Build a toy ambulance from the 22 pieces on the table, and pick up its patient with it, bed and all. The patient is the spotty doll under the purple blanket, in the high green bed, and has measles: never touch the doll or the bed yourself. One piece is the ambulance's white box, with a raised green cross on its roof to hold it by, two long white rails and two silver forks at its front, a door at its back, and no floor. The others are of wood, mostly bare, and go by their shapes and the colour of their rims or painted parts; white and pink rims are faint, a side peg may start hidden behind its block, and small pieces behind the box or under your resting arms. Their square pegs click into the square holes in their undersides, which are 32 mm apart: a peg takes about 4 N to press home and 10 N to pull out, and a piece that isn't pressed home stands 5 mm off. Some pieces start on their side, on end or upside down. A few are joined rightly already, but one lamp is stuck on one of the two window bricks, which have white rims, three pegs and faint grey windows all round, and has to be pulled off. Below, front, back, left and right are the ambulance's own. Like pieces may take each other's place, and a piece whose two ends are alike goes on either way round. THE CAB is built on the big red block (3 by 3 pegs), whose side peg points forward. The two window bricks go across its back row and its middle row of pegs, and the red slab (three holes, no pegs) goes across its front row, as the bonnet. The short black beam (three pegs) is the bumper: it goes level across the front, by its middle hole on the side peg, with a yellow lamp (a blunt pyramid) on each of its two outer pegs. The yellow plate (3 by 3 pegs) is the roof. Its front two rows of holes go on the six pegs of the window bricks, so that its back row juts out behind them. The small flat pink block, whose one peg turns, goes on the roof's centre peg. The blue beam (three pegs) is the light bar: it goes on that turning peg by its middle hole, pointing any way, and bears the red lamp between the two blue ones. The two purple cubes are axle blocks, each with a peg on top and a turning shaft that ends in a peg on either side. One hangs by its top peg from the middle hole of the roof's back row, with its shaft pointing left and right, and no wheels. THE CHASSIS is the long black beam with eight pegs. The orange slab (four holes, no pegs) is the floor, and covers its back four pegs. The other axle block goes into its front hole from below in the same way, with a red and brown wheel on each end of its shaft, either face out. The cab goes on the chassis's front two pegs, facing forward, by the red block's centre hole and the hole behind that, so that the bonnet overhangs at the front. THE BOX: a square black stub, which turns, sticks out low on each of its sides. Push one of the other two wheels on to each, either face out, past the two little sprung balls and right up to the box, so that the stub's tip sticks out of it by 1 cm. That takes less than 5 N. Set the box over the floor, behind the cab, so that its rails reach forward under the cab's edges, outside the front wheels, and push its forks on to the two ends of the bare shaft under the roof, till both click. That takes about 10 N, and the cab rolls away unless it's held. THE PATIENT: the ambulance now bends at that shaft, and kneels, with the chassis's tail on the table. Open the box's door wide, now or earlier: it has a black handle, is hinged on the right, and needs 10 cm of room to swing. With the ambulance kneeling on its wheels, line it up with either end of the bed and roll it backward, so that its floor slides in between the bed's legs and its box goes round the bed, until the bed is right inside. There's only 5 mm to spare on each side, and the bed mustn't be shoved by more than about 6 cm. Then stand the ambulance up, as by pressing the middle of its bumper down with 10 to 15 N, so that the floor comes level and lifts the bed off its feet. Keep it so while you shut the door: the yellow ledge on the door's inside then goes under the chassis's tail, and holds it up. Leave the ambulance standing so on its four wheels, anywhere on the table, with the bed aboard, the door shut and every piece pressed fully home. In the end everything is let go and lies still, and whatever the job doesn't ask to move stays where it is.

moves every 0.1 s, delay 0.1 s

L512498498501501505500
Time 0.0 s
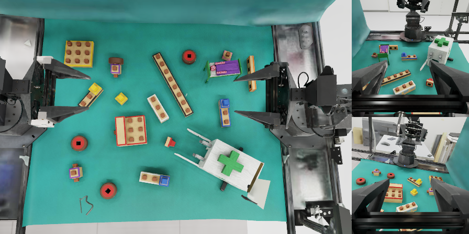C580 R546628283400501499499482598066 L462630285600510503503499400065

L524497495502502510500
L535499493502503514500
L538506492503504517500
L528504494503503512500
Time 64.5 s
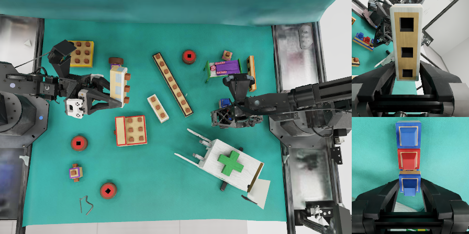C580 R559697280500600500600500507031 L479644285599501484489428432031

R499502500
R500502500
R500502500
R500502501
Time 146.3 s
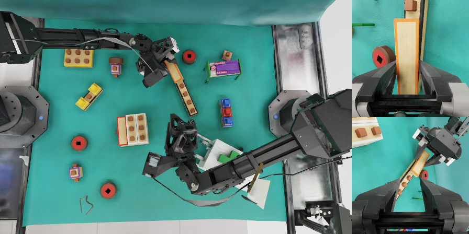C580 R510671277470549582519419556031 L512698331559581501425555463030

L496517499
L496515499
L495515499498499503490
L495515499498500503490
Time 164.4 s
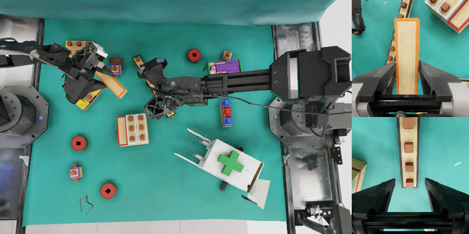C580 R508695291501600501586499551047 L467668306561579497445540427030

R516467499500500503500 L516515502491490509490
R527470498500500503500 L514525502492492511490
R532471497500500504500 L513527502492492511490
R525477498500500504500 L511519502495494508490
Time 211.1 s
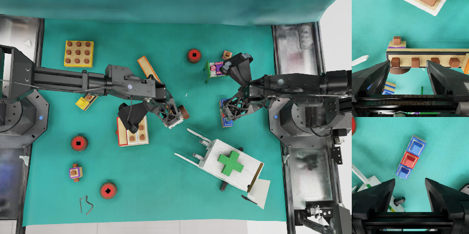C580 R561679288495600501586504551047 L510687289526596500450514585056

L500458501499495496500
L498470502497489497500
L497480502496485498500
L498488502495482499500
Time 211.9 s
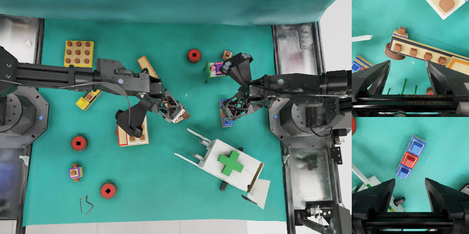C580 R561679288495600501586504551047 L507680289526597499423521560056

L500491503494480498500
L499491504494480498500
L500491504494479498500
L500490504495479498500
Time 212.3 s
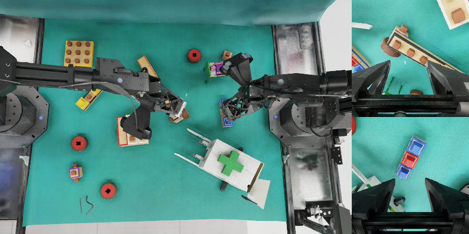C580 R561679288495600501586504551047 L507680290526597499411524540056

L500490503495480498500
L500490503495480498500
L500491503494480498500
L500490504494480498500
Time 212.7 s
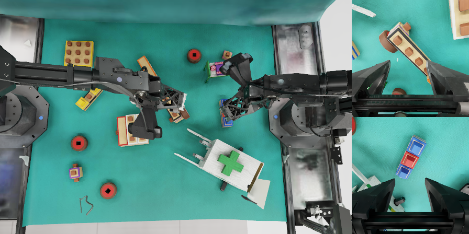C580 R561679288495600501586504551047 L506680290526597500404526511056

L500490504494480498500
L500490504494479498500
L500491503494479498500
L501490503494480498500
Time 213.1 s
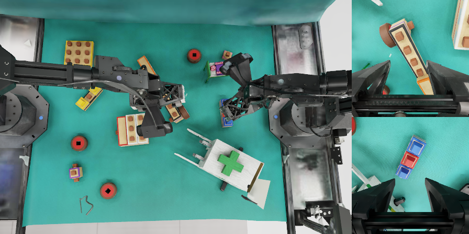C580 R561679288495600501586504551047 L506680291526597499405525483056

L500490503495480498500
L500495504495480499500
L500501503495480500500
L502505503496485500500
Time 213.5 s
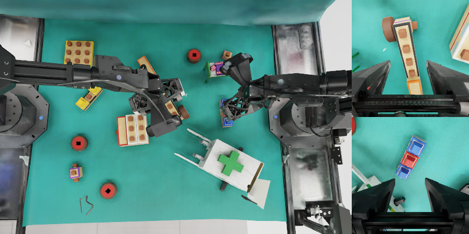C580 R561679288495600501586504551047 L506680291525597499412523459056

L502508503497491499500
L503510503498494499500
L503510502498495500500
L503508501499495500500
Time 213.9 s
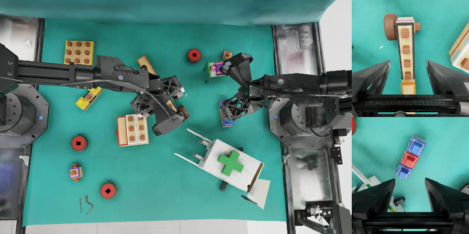C580 R561679288495600501586504551047 L506683292525597499416521450056

L503504502499496499500
L504504502
L504506501
L503505501
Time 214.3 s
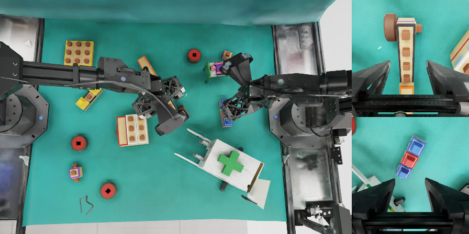C580 R561679288495600501586504551047 L507685292525597499417521448056

L502503502
hold
hold
hold
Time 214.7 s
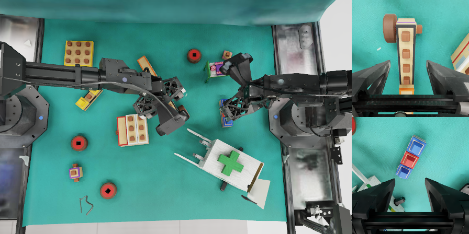C580 R561679288495600501586504551047 L507686292526597499418521447056

hold
R502495502500494501500 L507501500500501498500
R505491504501488502500 L512503498500501496500
R507488505502483504500 L513505498500501497500
R509486506502481505500 L511505499501501497500
R511488506503479504518 L510507498501502498500
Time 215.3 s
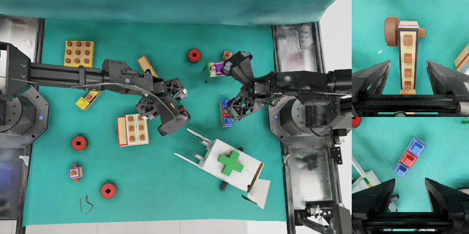C580 R562675289490600502574506567047 L509690292527596499418522447056

R512489507503479504518 L511508499
R512490505503479503510 L510508500
R512490505504479503500 L510507499
R511491505504479502500 L509503498
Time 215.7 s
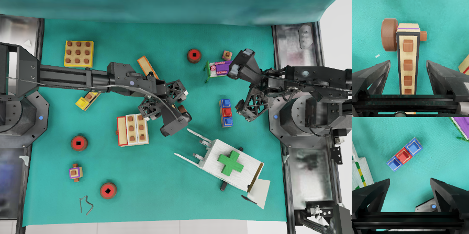C580 R566671291485599503553506585065 L510695292526596499418522447056

R510491505504479502500 L508501498
R502491506504479501500 L505500499
R495490507504480500500 L501501500500501499500
R489490508504480499500
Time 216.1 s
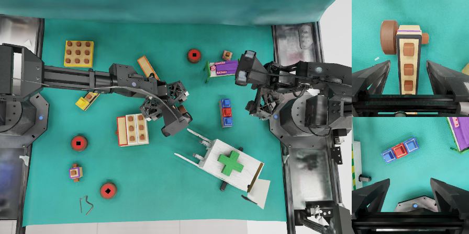C580 R568668293483599504528501596065 L511696292527596499418523447056

R486490509503479498500
R486492509503479497500
R486493510502479497500
R486493510502479497500
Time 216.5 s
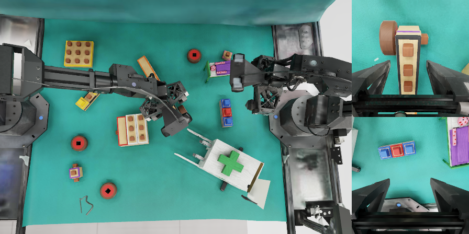C580 R565666296487599503500497600065 L511696292527596499418523448056

R485493510502480497500
R485494510501480497500 L500498500500500500460
R486495510501479497500 L499500500500500500460
R486495511500479497500 L499500500500500500460
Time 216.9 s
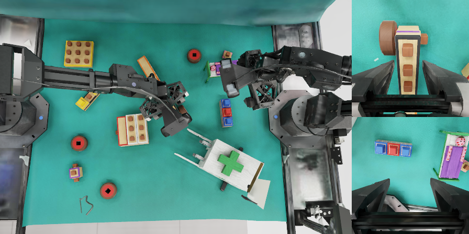C580 R562665300492600502473495596065 L511696292527596499418522448031

R486495511500479497500 L500499500500500500470
R486495511500479498500 L500499500500500500470
R486495511500479498500 L501498500500500500470
R486496511499479498500
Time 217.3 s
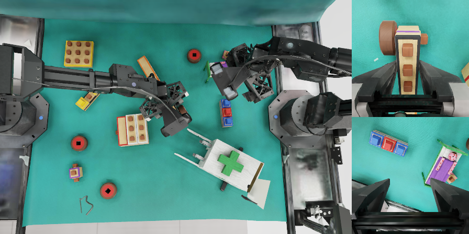C580 R559665303496600501450497587065 L511696292527596499418522448031

R487497511499479498500
R487497512498479498500
R486497512498479498500
R487497513498480499500 L501498500
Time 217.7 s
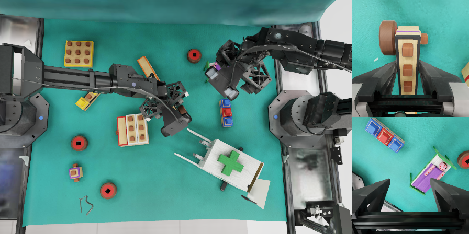C580 R555665308501600499426501567065 L511696292527596499418522448031

R487498512498479499500
R489499512497479499500
R488499512497479499500
R489499513497479499500
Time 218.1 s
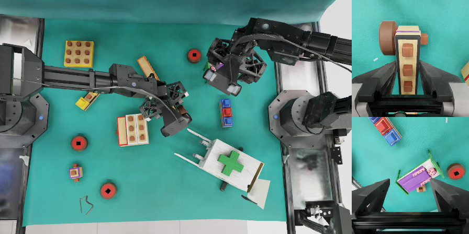C580 R552665312504600497412505547065 L511696292526596499418522448031

R489498514497479499500
R490499513496479500500
R490500513496479500500
R490500514496480500500
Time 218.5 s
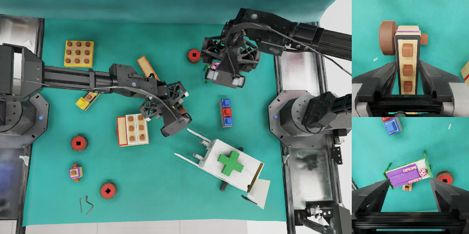C580 R549667317508600494402509518065 L511696292526596499417522448031

R489501514495480500500
R487503516495479500500
R484503519495479501500
R479505522495479501500
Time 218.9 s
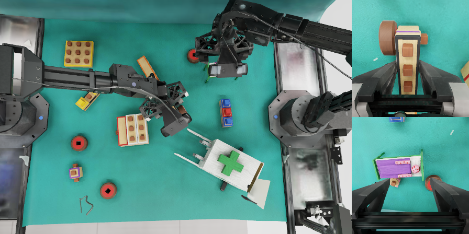C580 R546668322511599491401510494065 L511696292526596499417522448031

R476507524495480502500
R474510526495480502500
R474513527495479502500
R476515527495479502500
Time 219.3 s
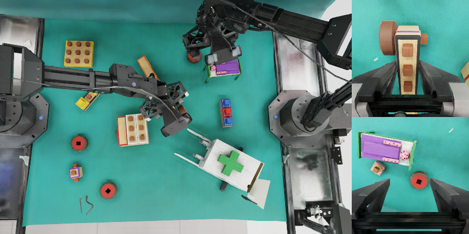C580 R538674332514598487407509463065 L511696292526596499418522448031

R477515526495479502500
R478517526494480503500
R481517525495482503500
R487510517496488502500
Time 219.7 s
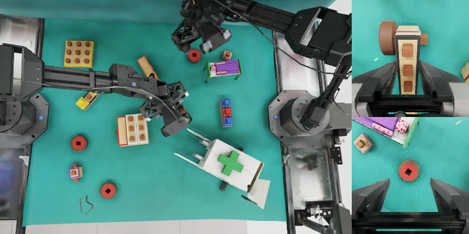C580 R531683341517597484420504440065 L511696292527596499418522448031

R492509511498493502500
R494509506499494502500
R495510504499495503500
R495508504499496503500
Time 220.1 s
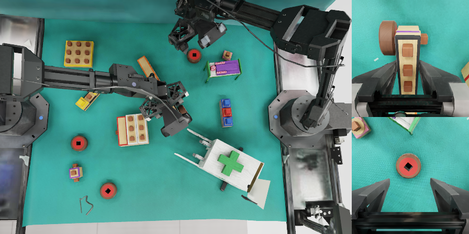C580 R529688343518597483425502434065 L511696292527596499418522448031

R496505503499497502500
R497501503500498502500
R498499501
R499498500500499502500
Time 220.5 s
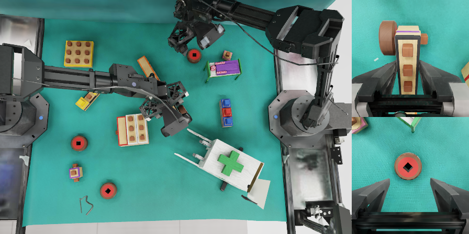C580 R529692344518597482427501432065 L511696292527596499418522448031

R502500498
R505502496499500499500
R503501496
R503499498
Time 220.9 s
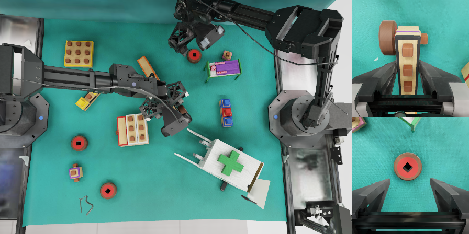C580 R529694344518597482428500431065 L511696292527596499418522448031

R502496498
R502496499
R501496498
R501496499
R500495499
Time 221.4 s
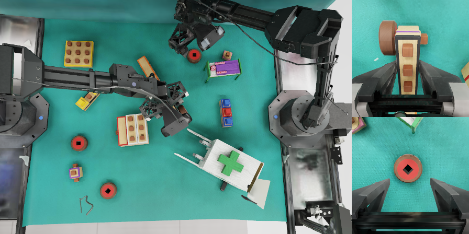C580 R530695344518597481428501431065 L511696292527596499418522448031

R500495500
R500496500
R500495500
R500495500
R499496500
R499498500
hold
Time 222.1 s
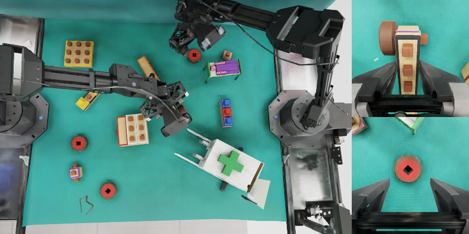C580 R530694343518597481428500431065 L511696292527596499418522448031

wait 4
R502505501500498500500
R504509502500497500500
R504512501
R504514500
R504516498
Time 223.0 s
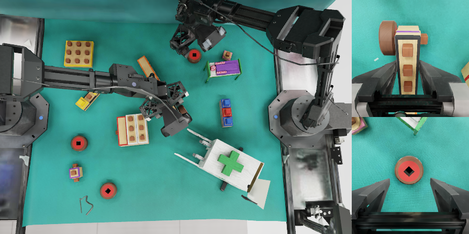C580 R531696343518597482429500430065 L511696292527596499418522448031

R503519496
R503520495
R504519495
R503517497
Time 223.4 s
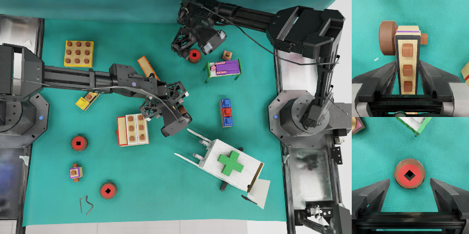C580 R531699343517597483428500430065 L511696292527596499418522448031

R503517496
R503514497
R503512498
R502510499
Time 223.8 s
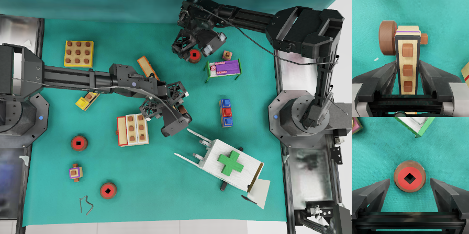C580 R532701343517597483428500430065 L511696292527596499418522448031

R502510498
R503510498
R502510498
R502507499
R501504499
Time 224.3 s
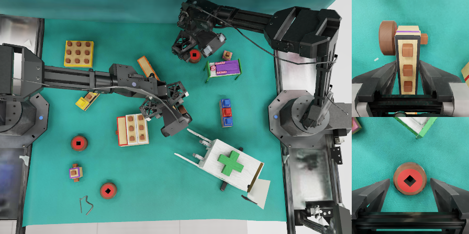C580 R532703342518597482429500430065 L511696292527596499418522448031

R501502500500499499460
R500501499500499500460
R500500500500500500460
R500500500500500500460
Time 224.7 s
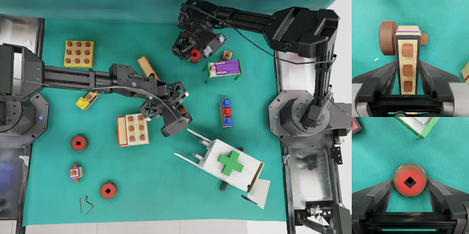C580 R532703342518597482429500429051 L511696292527596499418522448031

R500500499500500500460
R500500500500500500460
R496490502501500502490
R492480504503500504490
R492471506503500503490
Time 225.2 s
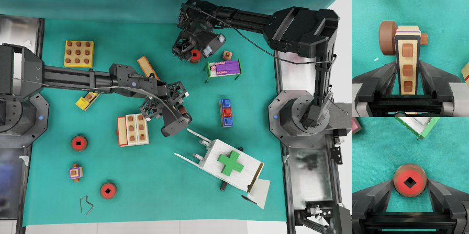C580 R532703342519597482429500429051 L511696292527596499418522448031

R491462506503500503490
R490454507502500503490 L504481501500499498490
R489448507502500503490 L510460503500499495490
R488445508502500503490 L508459507498494496490
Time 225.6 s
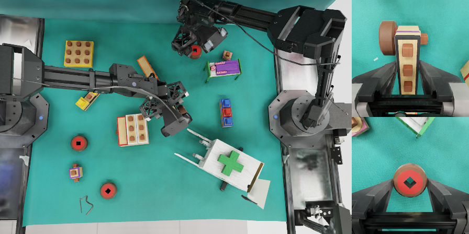C580 R531694343519597482430500429051 L511695292526597499417522448031

R488445508502500503490 L504465511495490498490
R490455506503501503490 L501477512495491500490
R494458505503501504490 L497487516493488502490
R497459503503501504490 L495494517491485504490
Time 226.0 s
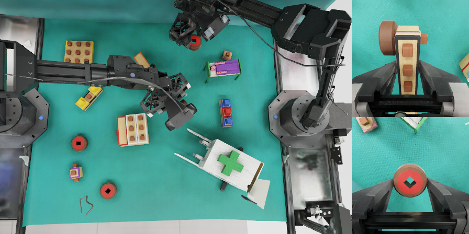C580 R529681345519597482430500429051 L511688295525597496422518440031

R504455499504501503490 L493494518489482505490
R511454495504502503490 L493493520489482505490
R516453492505502504490 L494494517490484505490
R520456490506503504490 L495494514490486504490
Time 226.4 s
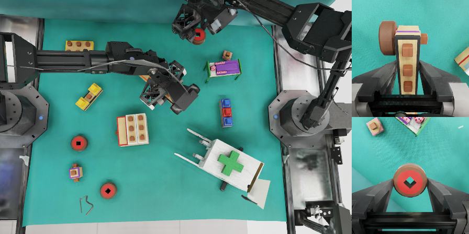C580 R532668343516598485429501429051 L508686301521597488437504422031

R520459491506503503490 L495495511491488504490
R522462489506502503490 L496494511491488503490
R524463488507502503490 L496494511491488504490
R525465487507502504490 L496493511492488504490
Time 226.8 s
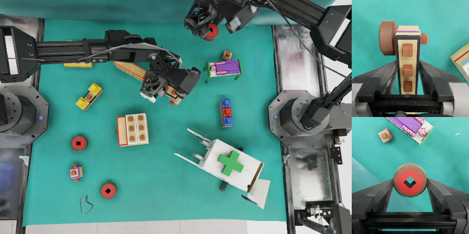C580 R540655340513599491428503431051 L506684305518596481449492414031

R525466484507502504490 L496492512491489503490
R525468482507501503490 L496492511491489503490
R524470480507501503490 L496491512491488503490
R513477472508497500490 L495491511490488503490
